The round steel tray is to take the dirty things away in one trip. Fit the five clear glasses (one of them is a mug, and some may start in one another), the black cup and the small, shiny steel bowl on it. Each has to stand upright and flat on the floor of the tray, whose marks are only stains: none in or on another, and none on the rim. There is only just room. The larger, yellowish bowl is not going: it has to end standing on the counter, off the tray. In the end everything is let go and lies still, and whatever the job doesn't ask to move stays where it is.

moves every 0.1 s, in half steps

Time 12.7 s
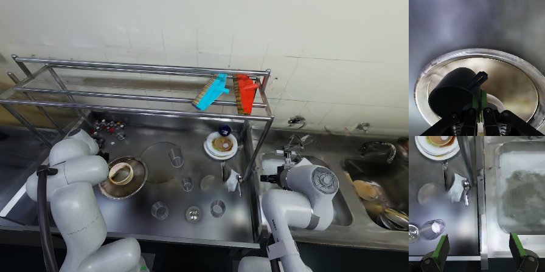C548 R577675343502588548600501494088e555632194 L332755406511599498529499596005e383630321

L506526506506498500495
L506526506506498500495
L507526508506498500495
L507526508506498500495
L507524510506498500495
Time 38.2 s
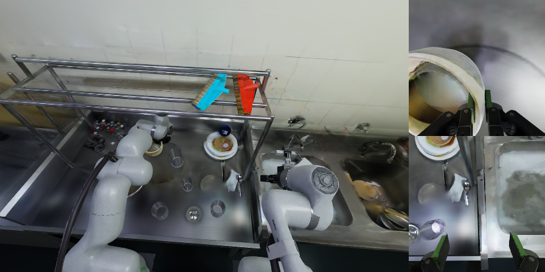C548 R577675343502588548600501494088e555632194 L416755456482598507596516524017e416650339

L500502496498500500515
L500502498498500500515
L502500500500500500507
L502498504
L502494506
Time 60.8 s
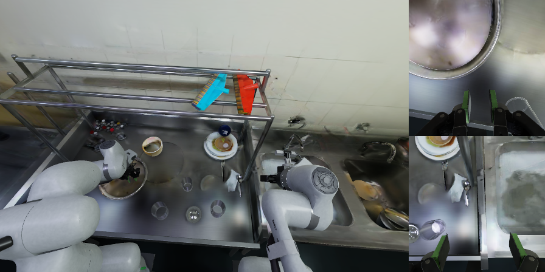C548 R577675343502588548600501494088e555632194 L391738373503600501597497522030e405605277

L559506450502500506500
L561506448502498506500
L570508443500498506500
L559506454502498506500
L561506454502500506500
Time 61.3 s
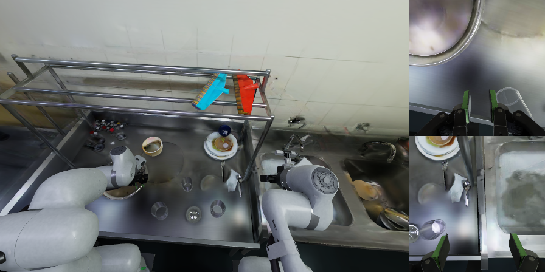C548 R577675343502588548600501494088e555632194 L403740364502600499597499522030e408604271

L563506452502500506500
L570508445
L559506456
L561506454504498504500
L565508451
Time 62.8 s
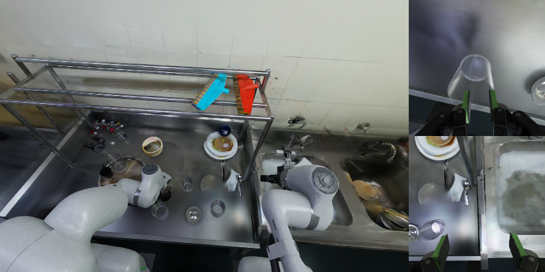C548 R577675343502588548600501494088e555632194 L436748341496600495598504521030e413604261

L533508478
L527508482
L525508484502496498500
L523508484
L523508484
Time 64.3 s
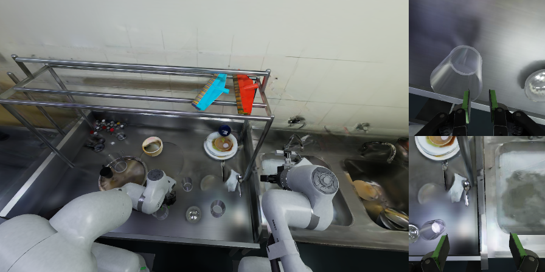C548 R577675343502588548600501494088e555632194 L443750337497600496597504523030e413604261

hold
hold
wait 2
L498530506
L499560510
L497570508
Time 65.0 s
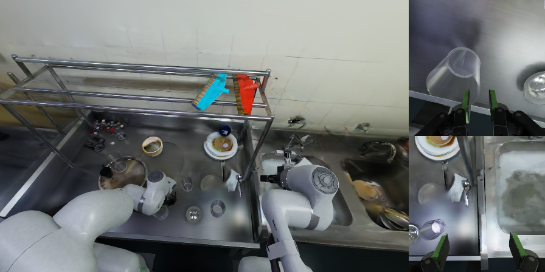C548 R577675343502588548600501494088e555632194 L443753337498600498597502523030e414604264

L492568507
L489558509496502504500
L489538513
L491522515
L493508515
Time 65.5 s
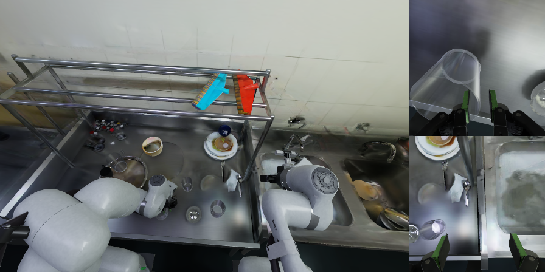C548 R577675343502588548600501494088e555632194 L443762336498600496597503524030e416605276

L491502517
L491500515
L491500515
L491500513500502502470
L494502506498502502470
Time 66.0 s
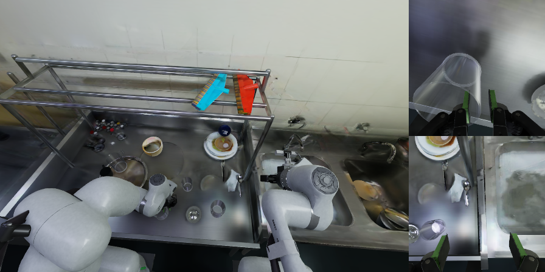C548 R577675343502588548600501494088e555632194 L442762338497600497597503523021e416605277

L498502502498502502471
L500502498498500500488
L502496494
L502496494
L502496494
L502496494
L502496494
L502496494
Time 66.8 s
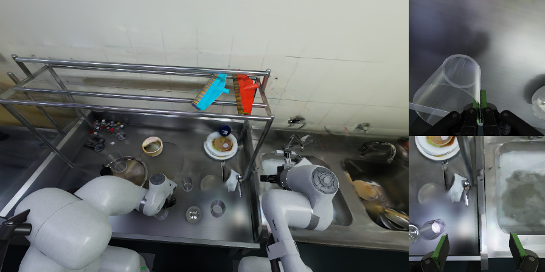C548 R577675343502588548600501494088e555632194 L442762339497600497597504523004e416605278

L502496496
L502464494
L503432492
L476428506
L450430524506504500496
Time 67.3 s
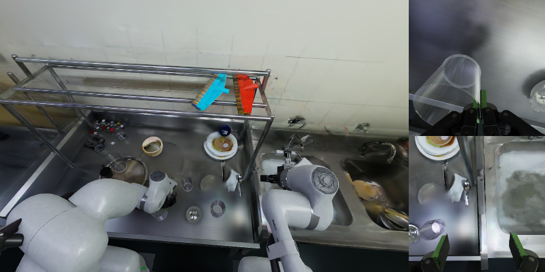C548 R577675343502588548600501494088e555632194 L442757338496600493597505524004e415604273

L422442535508504499496
L406456539506502498496
L398466539
L396470539
L397470541504506502496
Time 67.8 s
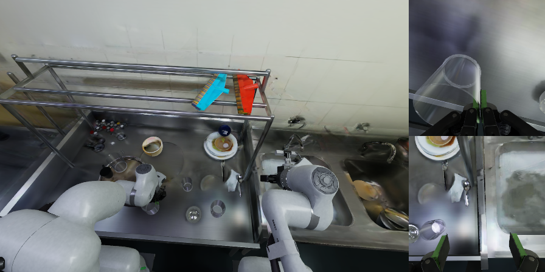C548 R577675343502588548600501494088e555632194 L429752344498600494597503525004e412604267

L399466543504506504496
L399464545504506504496
L399466547504506504496
L399468547504506504496
L399472545502506504496
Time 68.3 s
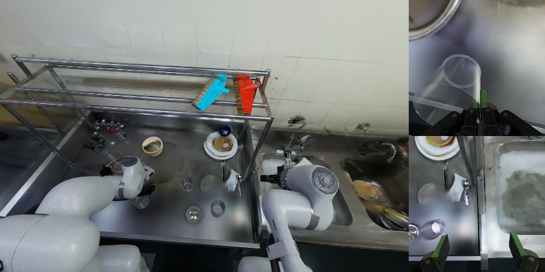C548 R577675343502588548600501494088e555632194 L410748352498600495597503525004e410604268

L399478545502506502496
L397484547
L397490549
L397494551500504504496
L397496553498506504496
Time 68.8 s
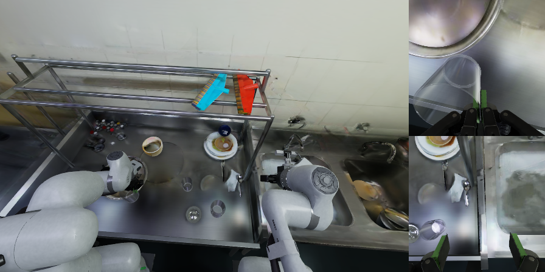C548 R577675343502588548600501494088e555632194 L394744359499600497597502525004e407604271

L397498553498506504496
L395498553498506504496
L393500552498506504496
L393500550498506504496
L393500550498506504496
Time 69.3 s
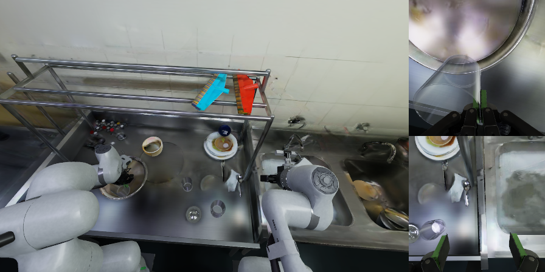C548 R577675343502588548600501494088e555632194 L378743367499600496597502525004e403605280

L393502550498506504496
L397502547498506504496
L418502538498506504496
L428504531498506504496
L438504526498506504496
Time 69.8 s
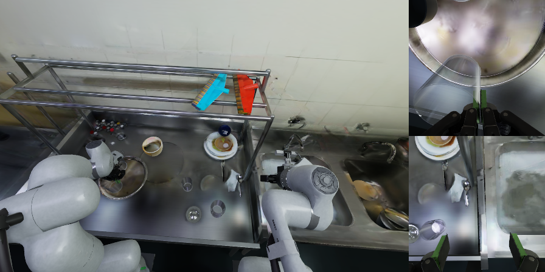C548 R577675343502588548600501494088e555632194 L364744374498600496597503525004e399607288

L444502524500506502496
L445500522
L451500517
L459500515
L463500515
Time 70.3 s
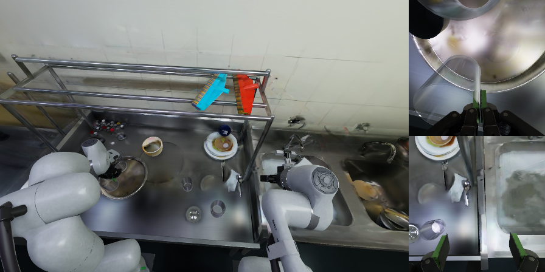C548 R577675343502588548600501494088e555632194 L358744377498600496597503524004e397609292

L467500514
L467500514
L467500514
L473500510
L478500508
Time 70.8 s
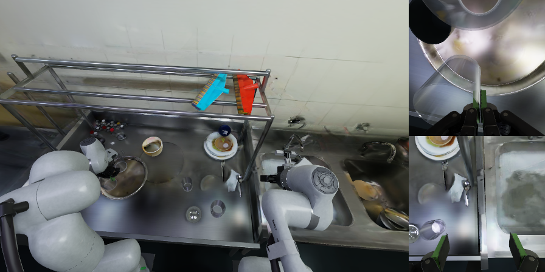C548 R577675343502588548600501494088e555632194 L355744378497600496597504524004e396609294

L482500507
L484498505
L484498505
L486498505
L492500503
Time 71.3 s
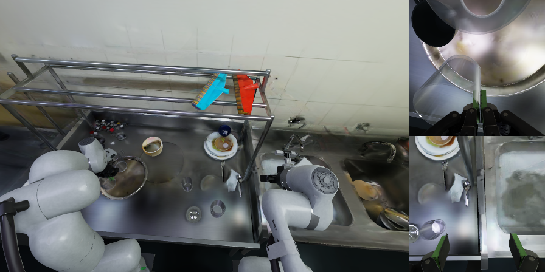C548 R577675343502588548600501494088e555632194 L353744378497600496597504523004e396610294

hold
hold
hold
hold
hold
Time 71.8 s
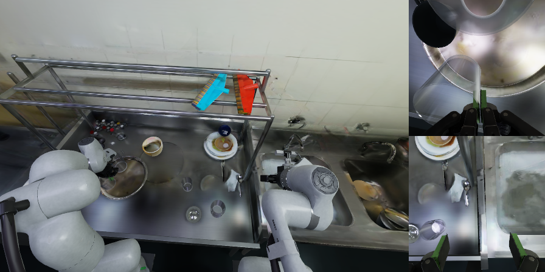C548 R577675343502588548600501494088e555632194 L352744379497600496597503523004e396610295

hold
L502504504
L500510506
L499516508
L499520510
L497522514
L497522516
L495520518
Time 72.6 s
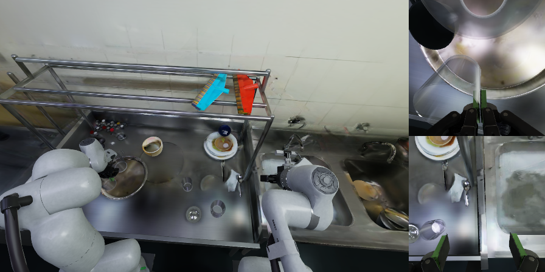C548 R577675343502588548600501494088e555632194 L352747379498600495597503523004e395611297

L497522516
L499522514
L501522512
L501524512
L501522512
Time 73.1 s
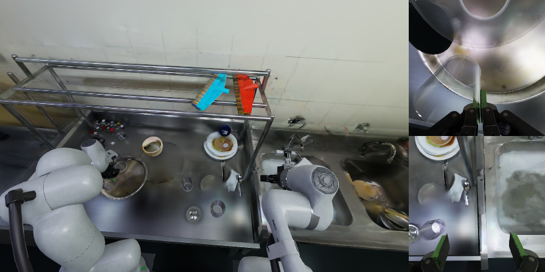C548 R577675343502588548600501494088e555632194 L352751380498600495597503523004e394613300

L501524512
L501524512
L503524512
L503518510
L503514510
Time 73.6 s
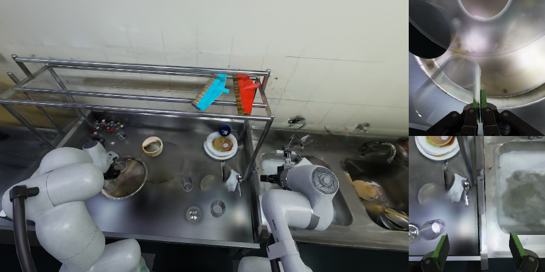C548 R577675343502588548600501494088e555632194 L352754380498600494597503523004e393614303

L503512510
L503512510
L503512510
L503510510
L503506510
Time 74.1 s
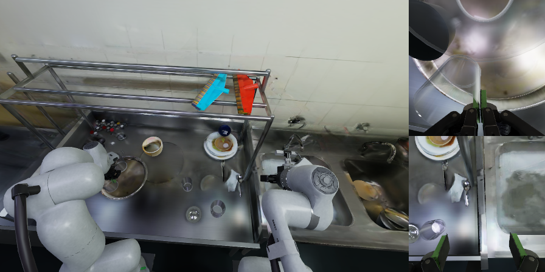C548 R577675343502588548600501494088e555632194 L352756380498600494597503523004e393614304

L503504510
L503502510
L502502506
L502502502
hold
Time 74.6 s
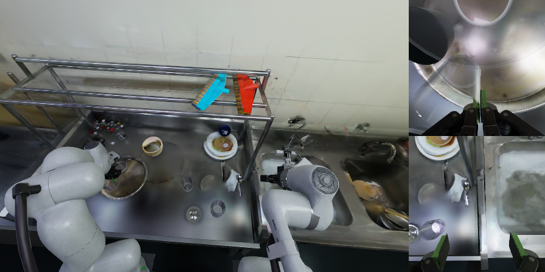C548 R577675343502588548600501494088e555632194 L352756382497600496597503523004e393615304

hold
hold
hold
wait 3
L500500498500500500514
L500500498500500500513
